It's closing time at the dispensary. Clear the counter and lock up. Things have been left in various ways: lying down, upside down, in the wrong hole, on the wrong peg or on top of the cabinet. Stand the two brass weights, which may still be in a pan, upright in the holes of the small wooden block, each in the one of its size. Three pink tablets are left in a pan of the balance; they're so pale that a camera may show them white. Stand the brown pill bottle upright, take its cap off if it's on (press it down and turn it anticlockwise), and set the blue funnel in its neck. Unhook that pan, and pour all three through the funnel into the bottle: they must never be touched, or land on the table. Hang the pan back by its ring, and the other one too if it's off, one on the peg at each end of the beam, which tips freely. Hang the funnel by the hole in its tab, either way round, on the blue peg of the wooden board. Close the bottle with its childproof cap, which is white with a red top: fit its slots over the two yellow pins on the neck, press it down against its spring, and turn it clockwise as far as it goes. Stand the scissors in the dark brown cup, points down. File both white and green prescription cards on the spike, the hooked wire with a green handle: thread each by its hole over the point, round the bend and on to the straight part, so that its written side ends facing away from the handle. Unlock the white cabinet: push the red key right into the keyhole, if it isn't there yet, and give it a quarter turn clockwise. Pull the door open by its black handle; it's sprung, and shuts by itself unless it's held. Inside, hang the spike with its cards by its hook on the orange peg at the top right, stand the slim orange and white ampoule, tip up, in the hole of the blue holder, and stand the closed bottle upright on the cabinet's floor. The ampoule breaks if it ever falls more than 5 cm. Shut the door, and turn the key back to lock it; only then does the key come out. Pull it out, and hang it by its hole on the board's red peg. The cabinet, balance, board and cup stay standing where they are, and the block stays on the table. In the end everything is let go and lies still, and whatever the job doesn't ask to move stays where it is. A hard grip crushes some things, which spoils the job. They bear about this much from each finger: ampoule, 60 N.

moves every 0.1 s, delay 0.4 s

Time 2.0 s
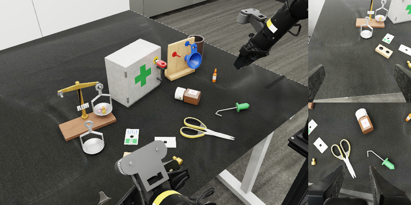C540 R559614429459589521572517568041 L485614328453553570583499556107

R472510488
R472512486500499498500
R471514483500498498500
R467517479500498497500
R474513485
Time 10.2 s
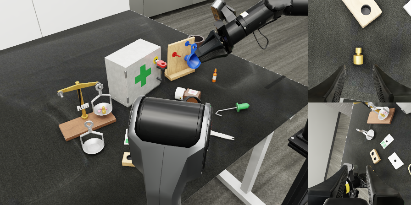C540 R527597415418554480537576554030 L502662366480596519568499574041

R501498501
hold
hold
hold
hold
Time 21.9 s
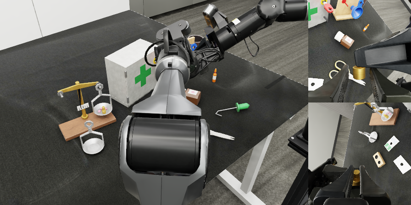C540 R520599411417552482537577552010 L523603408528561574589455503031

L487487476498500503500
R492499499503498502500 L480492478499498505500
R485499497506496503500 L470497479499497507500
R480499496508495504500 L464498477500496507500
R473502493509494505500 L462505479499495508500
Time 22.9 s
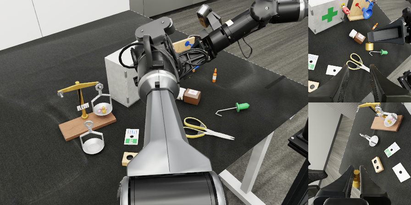C540 R515600411416551482531572562010 L508595391520563575593463507031

R476510489509495503500 L474513490498495505500
R478513489510495503500 L474512489498495506500
R476516487510494503500 L470514486498495507500
R472520485513493503500 L465518483497494508500
R479515488509495502500 L474513487498496506500
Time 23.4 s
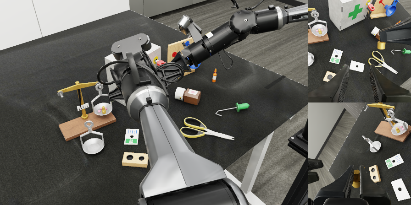C540 R502606406416550482520561577010 L492602385506568573595473517031

R480517487510495502500 L475513486497496506500
R479519486511495503500 L473515483497495506500
R476524483513494503500 L468519480496493507500
R482518486510496502500 L477514485497495505500
R483519487510496502500 L478514483497495505500
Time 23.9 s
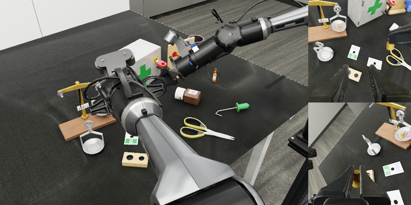C540 R494614402416551482512550586010 L481609380495571570595482524031

R482521486510496502500 L475516478496495506500
R479526484513495502500 L472519474495494506500
R484520486509496501500 L480514481496496504500
R484522484510495502500 L484512483497496503500
R483525482513494503500 L484512481497495503500
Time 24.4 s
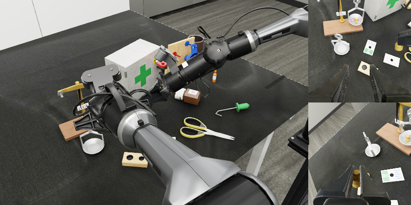C540 R487624397416552484505535593010 L469617372484574565594492533031

R481527481515494504500 L484513480496495503500
R483531480515494504500 L489508487497497502500
R484530482515494504500 L494503494
R486526484513494504500 L498500497
R488521486510495503500 L499500498
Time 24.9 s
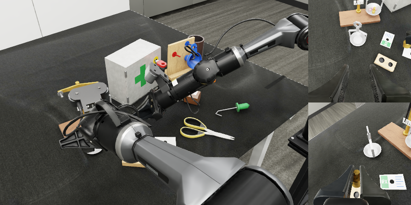C540 R481636392417554487498521598010 L462623363476577560592498539031

R491511489506497503500 L499500498
R493508491504498502500 L499500498
R494507492503499502500
R494508492503499502500
R495509492502499502500
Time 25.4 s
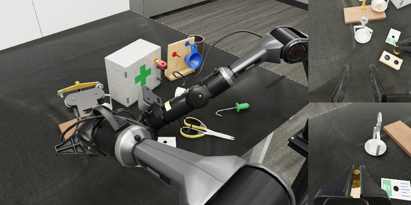C540 R477649387417554490491504600010 L461624362475577559592499540031

R496507493
R496506493501499502500
R496506493
R496506492502499502500
R496504492
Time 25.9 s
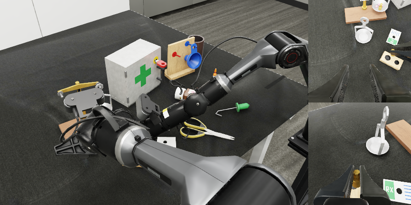C540 R476653386416554491490500599010 L460624362474577559591500541031

R497500493
R497498494
R497497495
R497497495
R497497495
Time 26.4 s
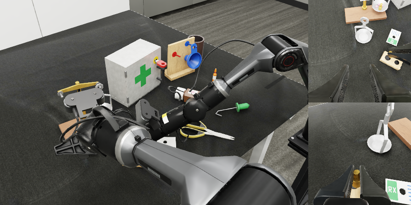C540 R475656385416554492489498599010 L460624362474577559591500541031

R498498496
R499499498
hold
hold
hold
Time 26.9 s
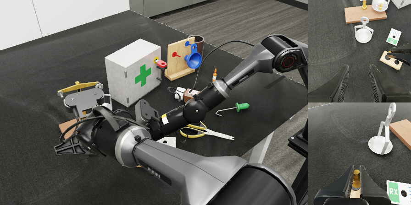C540 R475655384416553492489498599010 L460624362474577558591500540031

R500504500
R500506500
R500507500
R500507500
R500508501
R501510501
R501508501
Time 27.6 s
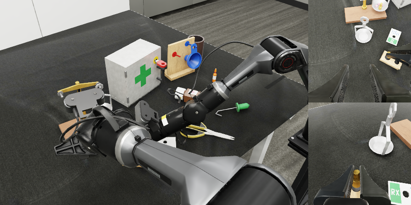C540 R474656384415553492490499599010 L460624362474577558591500540031

R501505502
R502503502
R502503502
R502503503
R502503503
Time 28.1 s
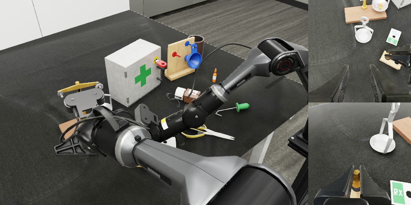C540 R474659384415552492489499599010 L460624362474577558591500540031

R502503503
R501502502
R501502502
R500501502
hold
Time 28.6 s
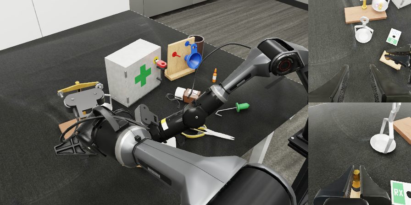C540 R474659384415552491489498599010 L460624362474577558591500540031

hold
hold
hold
hold
R500500499
R501500498
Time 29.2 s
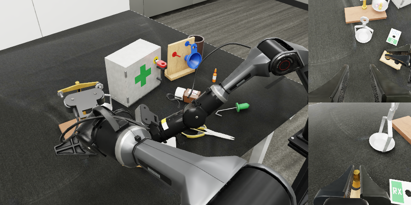C540 R474659384415553492489498599010 L460624362474577558591500540031

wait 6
R500499498
R500499498
hold
hold
hold
hold
hold
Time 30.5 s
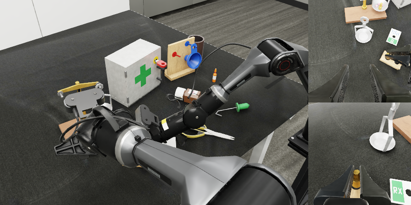C540 R475659384415553492489498599010 L460624362474577558591500540031

R500501500
R500502499
R499503499
R499504499
R497503499499500501500
R495501500
R497501501499500504500
R498501502499500506500
R500501503499500509500
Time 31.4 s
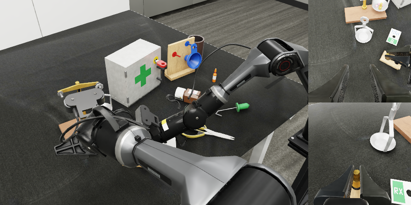C540 R474660384415552492489498599010 L460624362474577558591500540031

R502503504499500510500
R503503505498500511500
R503503507498500512500
R503504507498501512500
R504503506498501512500
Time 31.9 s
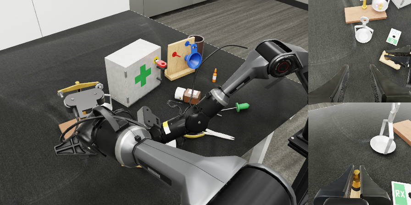C540 R474659384412546491489498599010 L460624362474577558591500540031

R504504505498500511500
R504505505498500511500
R504508504498500509500
R504510504499500508500
R504512504499500505500
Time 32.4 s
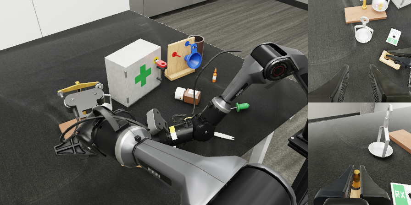C540 R475659384405530491490499600010 L460624362474577558591500540031

R504511501
R503510498499499500500
R503511499
R502510499
R502510499500499497500
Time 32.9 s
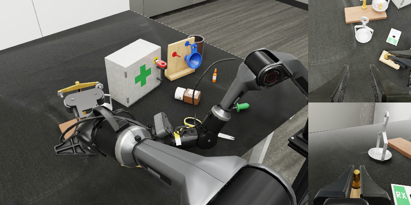C540 R476659384402515491490499600010 L460624362474577558591500540031

R502510499500499497500
R502510499500499497500
R502510499500499497500
R502510499500499497500
R502509500
R501503500
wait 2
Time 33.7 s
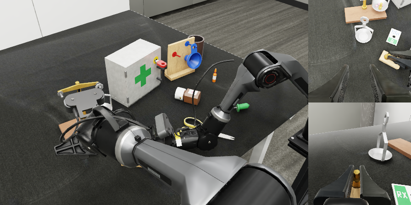C540 R477661384402516490490499599010 L460624362474577558591500540031

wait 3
R500501501500500500516
R500501501500500500516
R500500501500500500510
R499497501
R498496501
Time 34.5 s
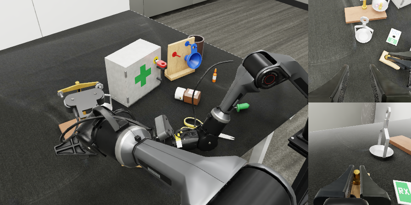C540 R477662384402516489489499599012 L460624362474577558591500540031

R499496501
R499496501
R499496501
R499496500
R499497500
R499497500
R499498500
hold
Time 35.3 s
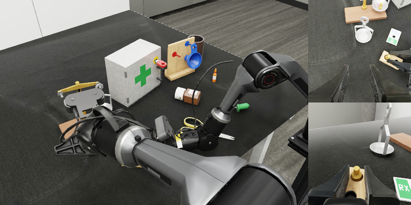C540 R477663384402518489489499599024 L460624362474577558591500540031

hold
R511491501500500502520
R523483501500500504520
R536486501499499501511
R541491501499499498500
R531496499499499497500
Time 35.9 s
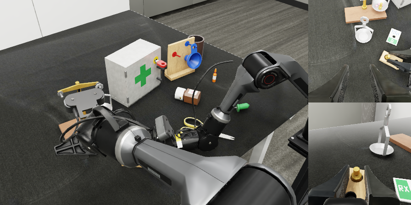C540 R478662384402517489489499599034 L460624362474577558591500540031

R522498504498500490500
R517497510497500483500
R510496514496501477500
R504498517495502474500
R504502517496503473500
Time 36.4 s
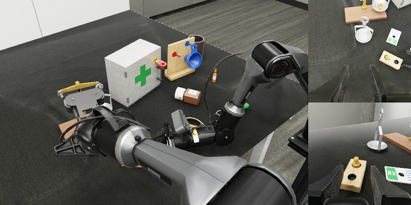C540 R490659386402519489489500599044 L460624362474577558591500540031

R505503517496503473500
R510502518497503474500
R513501519497504474500
R517500520498505474500
R520499521498505474500
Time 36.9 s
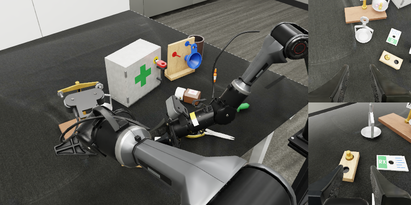C540 R493657393413548490494510599044 L460624362474577558591500540031

R525499522498505474500
R528498522498506475500
R532498521498507475500
R534498521498508475500
R537499521499507475500
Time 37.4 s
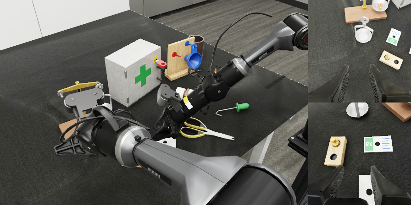C540 R498656401434575494504513599044 L460624362474577558591500540031

R539499521500507475500
R541501520500507475500
R541501519500508476500
R531501513500506483500
R527502511500505484500
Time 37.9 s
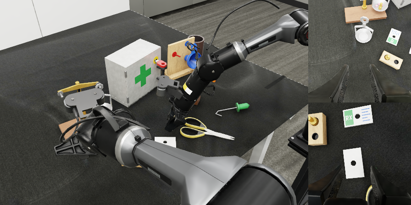C540 R511656410461592497518511598044 L460624362474577558591500540031

R525504510500505486500
R524505509500505486500
R520506507500503488500
R516508505500502490500
R513510503500502492500
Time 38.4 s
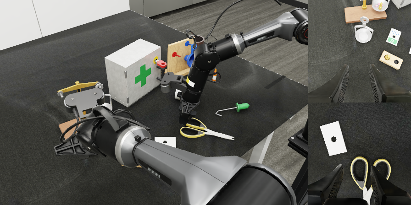C540 R522656416483599500528505596044 L460624362474577558591500540031

R511511502500502493500
R511511502500501493500
R511510502500501493500
R512510502499501493500
R512510502499501494500
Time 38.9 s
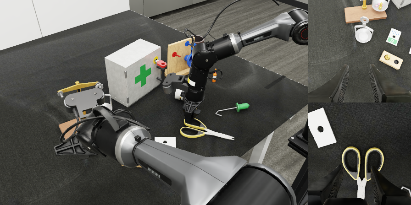C540 R526658418493600500532502595044 L460624362474577558591500540031

R510508501500501495500
R509506499500501495500
R509506499500500495500
R509505499499500495500
R508504498499500496500
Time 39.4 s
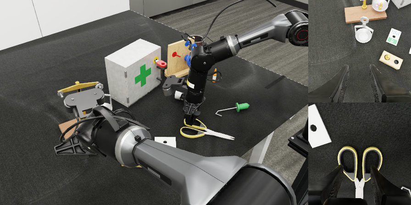C540 R527660419495600500534501594044 L460624362474577558591500540031

R508504498500500496500
R507503499500500497500
R505503499
R504502499
R502501499
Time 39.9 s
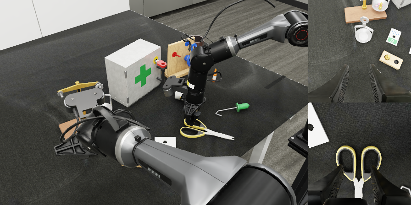C540 R528661419497600500534501594044 L460624362474577558591500540031

hold
hold
hold
R497509500500500501500
R495516500500499502500
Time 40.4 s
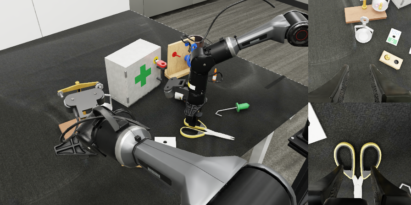C540 R530662419499600500534500594044 L460624362474577558591500540031

R493520500500499503500
R493519500500499504500
R494515501
R496512501
R496510502500500501500
R497509502
R497509502
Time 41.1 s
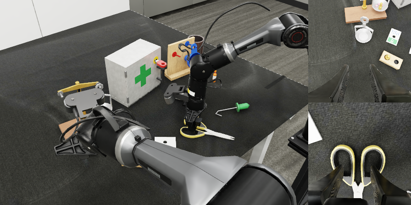C540 R530668419499600500534500594044 L460624362474577558591500540031

R496506503
R498503503
R499501503500501500500
R499501502
R499501502
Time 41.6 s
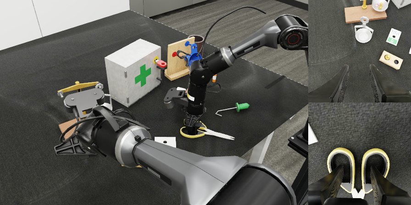C540 R530672418500600500533500594044 L460624362474577558591500540031

R498501503
R498501503
R498501503
R498501502
R499501501
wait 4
R499501501500500500460
R499501501500500500460
R499500499500500500471
R500501497500499500487
R500501497500499500487
R500501497500499500487
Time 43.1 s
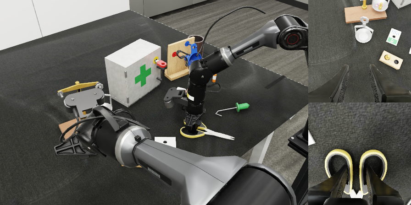C540 R529672420500600500534500594014 L460624362474577558591500540031

R500500497
R500500498
R500500498
R500501498
R500500498
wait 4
R500483499
R500465499500500501490
R495454505501502502490
R488445512502505505490
R484444530506508510490
R486446546510511514490
R496454553512512514490
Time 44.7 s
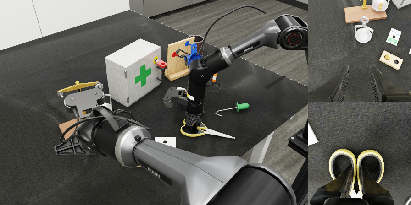C540 R529669419500600501533499594014 L460624362474577558591500540031

R505460555512512512490
R509467549511510511490
R512470547511509510490
R512470546512509511490
R511469545512509511490
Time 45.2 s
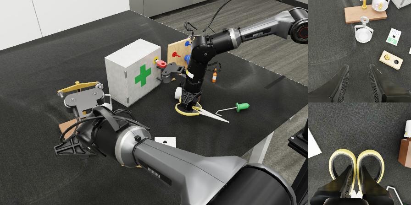C540 R525652432488599512543495590014 L460624362474577558591500540031

R511467546512509512490
R511466546512509513490
R511466545512508513490
R512466545513508513490
R512465545513508514490
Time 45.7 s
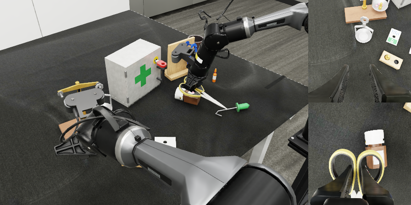C540 R529645446480595525552489585014 L460624362474577558591500540031

R513465544513508513490
R514460549514508515490
R516455553516508517490
R517450557518508519490
R517447558519507520490
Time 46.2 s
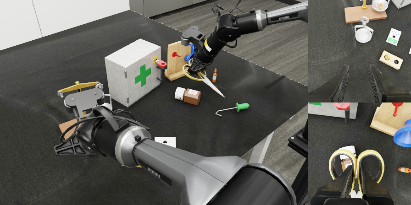C540 R532637461470586541562485577014 L460624362474577558591500540031

R516445558519506521490
R515444557519505521490
R513443557518503521490
R512442556517501520490
R512447551515500517490
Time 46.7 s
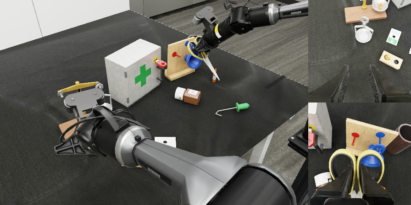C540 R538623484457566562573485567014 L460624362474577558591500540031

R511451547514500514490
R511457543513501512490
R510465534510501509490
R506467535509498510490
R502468538509494511490
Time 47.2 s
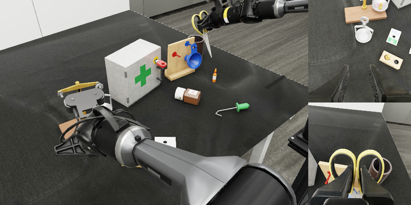C540 R541609504446544572577491563014 L460624362474577558591500540031

R500468541509492512490
R502474542508492511490
R503479540507493509490
R505482536506495508490
R506483531505496507490
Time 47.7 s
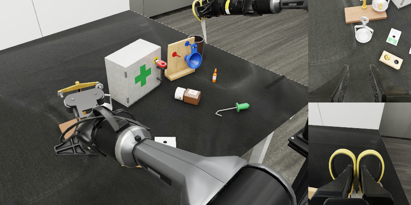C540 R541601520437528572574496567014 L460624362474577558591500540031

R506482522505498505490
R505484516505499504490
R505485513505500503490
R505486513505500503490
R506486513505500504490
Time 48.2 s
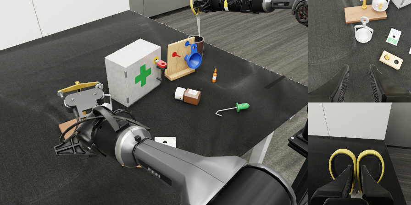C540 R540602534428520567568500573014 L460624362474577558591500540031

R506484512505501504490
R507484511505501503490
R507483511505501503490
R507482511505501503490
R507480509504501503490
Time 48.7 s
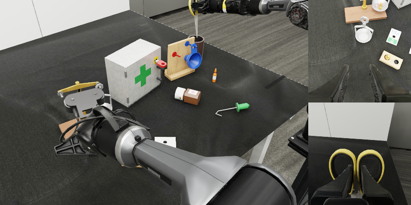C540 R538606537426519565566501575014 L460624362474577558591500540031

R508479507504502503490
R508478505504502503490
R508478505504502502490
R508478505504502503490
R508478505504502503490
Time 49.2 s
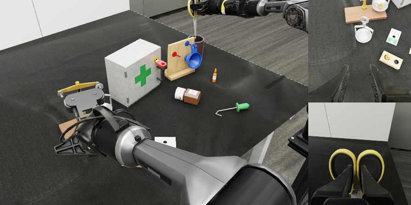C540 R538607539425518564565501576014 L460624362474577558591500540031

R507481503504502502490
R505485502503501501490
R503489500
R502493500
R500498499
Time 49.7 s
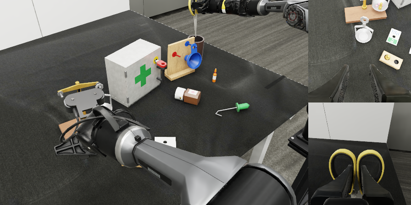C540 R539606540426516565566501575014 L460624362474577558591500540031

hold
hold
hold
R500516499
R500531499498500499490
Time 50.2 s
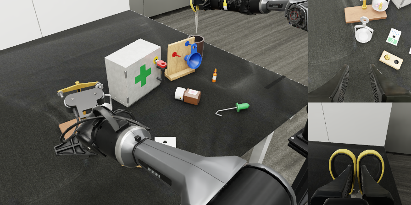C540 R540602541426514566567500575014 L460624362474577558591500540031

R500530499
R500535500
R500539501
R500545500
R501550500
R501551500
R502547500
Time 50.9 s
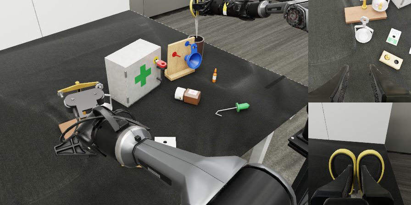C540 R540610540426514566566499575014 L460624362474577558591500540031

R502537500
R502531500
R502527500
R501525500
R502524500
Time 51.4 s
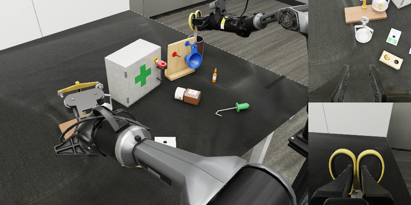C540 R540625539426516565566500575014 L460624362474577558591500540031

R502522499
R502519499
R501511500499500501490
R500503501500500501490
R500502501
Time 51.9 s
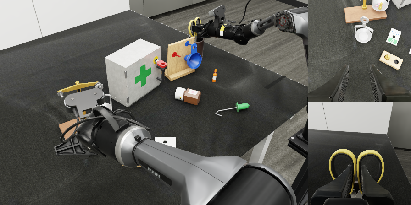C540 R540633539426515565566499575014 L460624362474577558591500540031

R500503501
R500503501
R500503501
R500503501
R500503501
R500502501
R500502500
R500502500
